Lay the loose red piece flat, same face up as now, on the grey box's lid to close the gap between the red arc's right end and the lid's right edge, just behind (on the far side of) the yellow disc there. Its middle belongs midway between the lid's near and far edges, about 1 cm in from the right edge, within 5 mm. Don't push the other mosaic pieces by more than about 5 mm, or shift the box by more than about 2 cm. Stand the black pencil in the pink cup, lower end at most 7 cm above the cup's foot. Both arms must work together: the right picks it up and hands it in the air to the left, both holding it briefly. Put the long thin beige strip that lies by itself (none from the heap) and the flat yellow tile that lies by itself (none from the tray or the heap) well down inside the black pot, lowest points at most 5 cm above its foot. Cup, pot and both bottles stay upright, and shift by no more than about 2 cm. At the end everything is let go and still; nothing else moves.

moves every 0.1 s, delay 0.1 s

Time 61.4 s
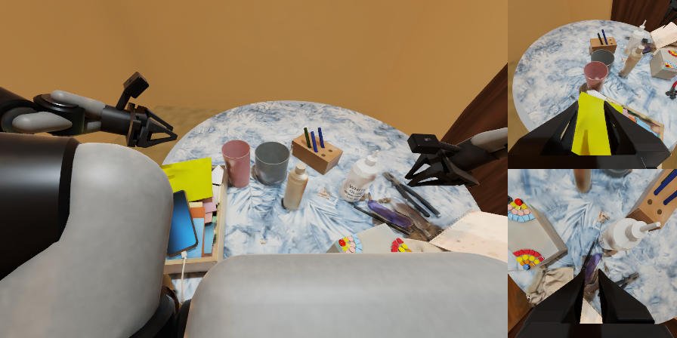C546 R600590321466592520530491595020e608503233 L446565347569558544553500415041e418497244

R506554491496518507500
R502557495496517506500
R497550498498514505500
R495542497498511505500
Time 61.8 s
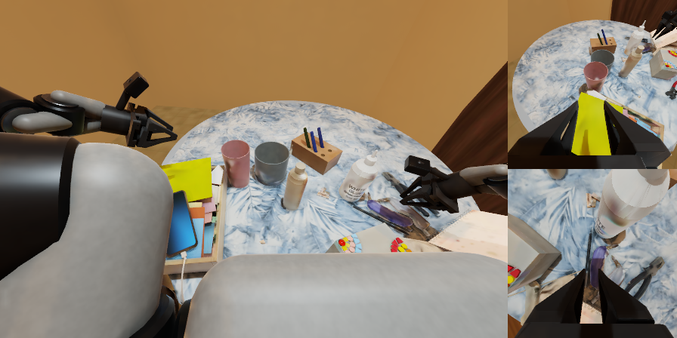C546 R604610319466590527555496583020e610506240 L446565347569558544553500415041e418497244

R497528498498507504500
R498519499499504503500
R498508502e504506503
R498501503e503503499
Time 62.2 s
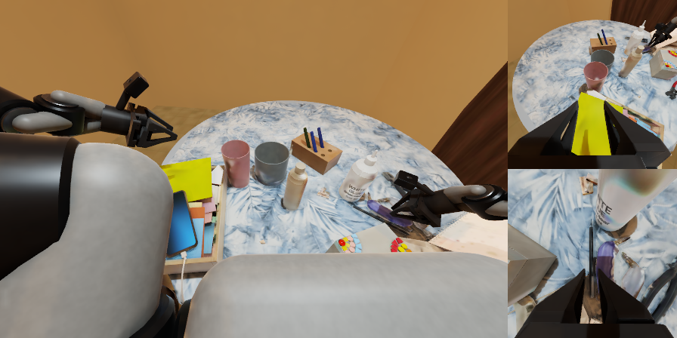C546 R604621318465589529563500578020e611509247 L446565347569558544553500415041e418497244

hold
R500502495
R499500498
hold
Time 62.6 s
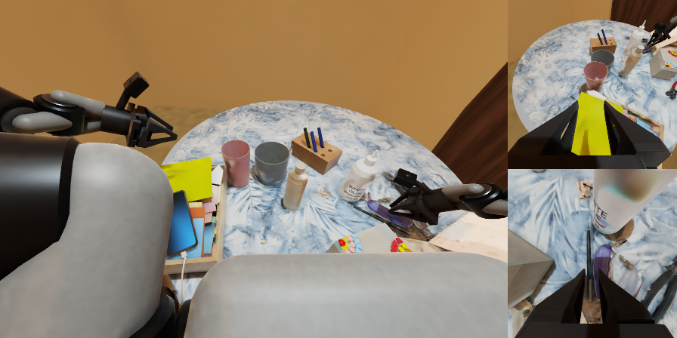C546 R604621319464588530563499577020e612511248 L446565347569558544553500415041e418497244

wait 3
R494507502501500501500
R488515504503499503500
R483523506504498505500
R483527508504499506500
R489522506502500504500
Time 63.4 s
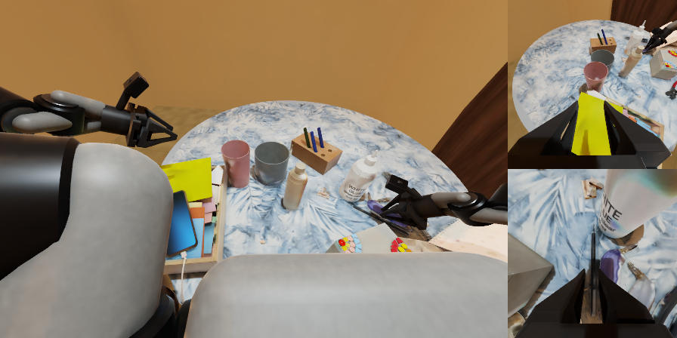C546 R599628319460586532562499579020e613514252 L446565347569558544553500415041e418497244

R494516504
R499508505
R500505505
R498505502
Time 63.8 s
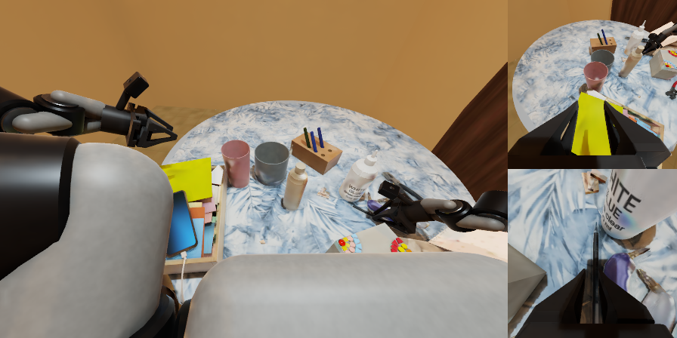C546 R598634320458585533561500579020e613518257 L446565347569558544553500415041e418497244

R498504503
R499501505
R499499505
R499499505
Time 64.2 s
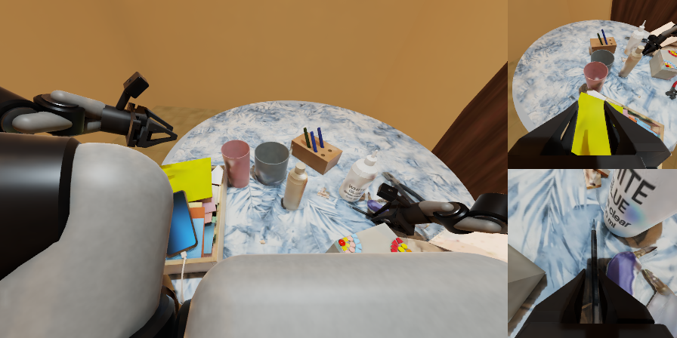C546 R597635319458585532561500579020e613519258 L446565347569558544553500415041e418497244

R499499505
R499499505
R499499504
R499499503
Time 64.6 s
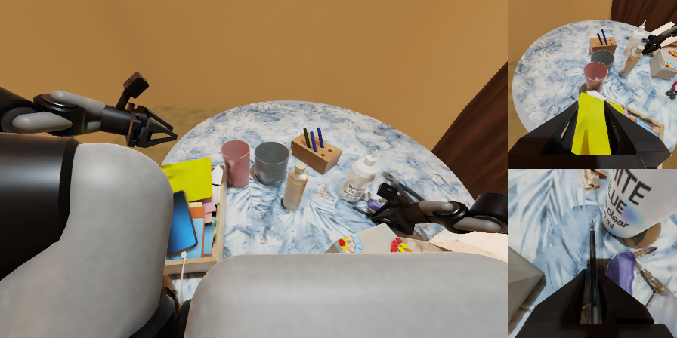C546 R597635320458585533561500579020e613519259 L446565347569558544553500415041e418497244

hold
hold
R500499500500500500494
R500499500500500500494
R500499500500500500490
